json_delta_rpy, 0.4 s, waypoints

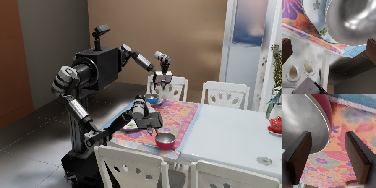R 553 -382 94, 14 46 -88, -97 -10 -20, 33. L 391 279 144, -31 32 -90, -81 -58 7, 73. Camera 940 -1681 836, -32 88 -34, 94 34 0

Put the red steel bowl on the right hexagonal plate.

{"right": {"position": {"x": 3.2, "y": 12.5, "z": -32.4}, "grip": 0.38}, "left": {"position": {"x": 0.2, "y": 0.1, "z": -0.2}}}
